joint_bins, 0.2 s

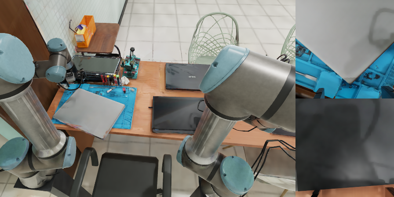R joints 61 -89 145 -144 -88 62, 345 -428 9, -1 5 -100, 100 -1 -1, 87. L joints -78 -98 -128 -36 92 -14, 487 377 75, 15 6 -99, -44 90 -1, 80. Camera -219 -116 887, 61 6 -79, 9 -100 0

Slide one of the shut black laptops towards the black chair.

137 128 127 129 128 137 255 128 128 128 128 128 128 232
